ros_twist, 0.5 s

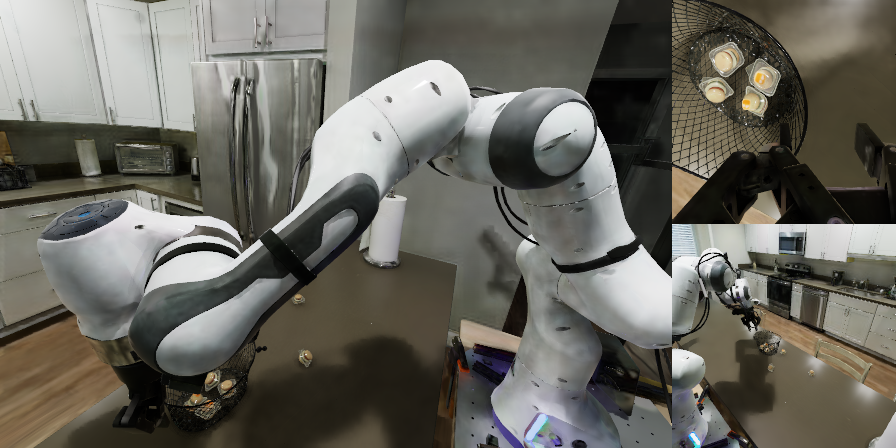R 572 382 141, 9 -18 -98, -44 88 -20, 51. Camera 226 562 575, 39 -86 -34, -90 -44 8

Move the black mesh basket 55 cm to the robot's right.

twist: {linear: {x: 0.000, y: -0.002, z: 0.000}, angular: {x: 0.00, y: -0.01, z: 0.01}}
gripper: {position: 0.050}
